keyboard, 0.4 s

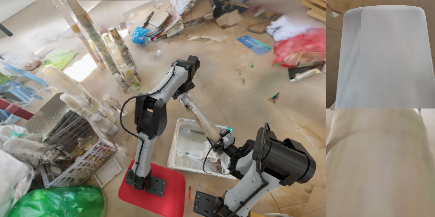R 151 704 220, -54 27 80, 83 1 56, 65. L -8 608 451, -19 94 28, 84 1 54, 88. Camera 948, -15 86 50, 99 17 0

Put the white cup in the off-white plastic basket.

R> x40 L> d1 x13
